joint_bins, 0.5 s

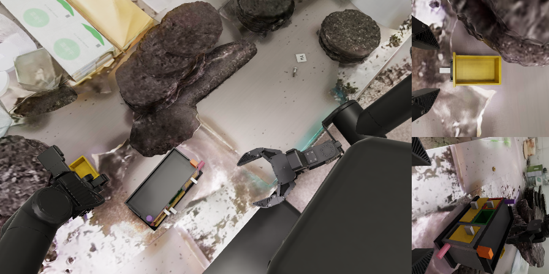R joints -19 -66 94 -102 -25 -28 -11, 209 -96 103, 41 79 -45, 89 -46 1, 108. L joints -77 33 -115 -73 127 27 35, 504 197 63, 26 -2 -96, -9 -100 0, 61. Camera 178 68 946, 22 -23 -95, -72 -69 0

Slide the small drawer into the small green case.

128 128 128 128 128 128 128 255 130 126 128 131 127 127 127 79
